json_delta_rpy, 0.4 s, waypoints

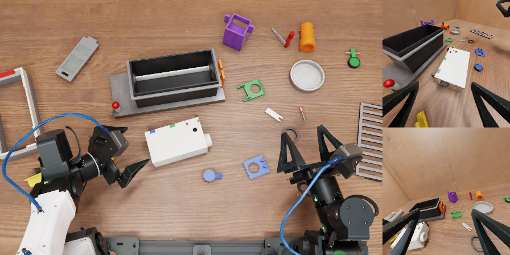R 237 -206 210, 96 27 3, 27 -90 -33, 93. L 241 164 100, 51 -75 -43, -81 -58 5, 93. Camera 28 35 895, 31 -1 -95, 0 -100 1

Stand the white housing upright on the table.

{"left": {"position": {"x": 5.8, "y": -11.6, "z": 4.8}, "rotation": {"roll": 3.0, "pitch": -2.9, "yaw": -11.9}}}
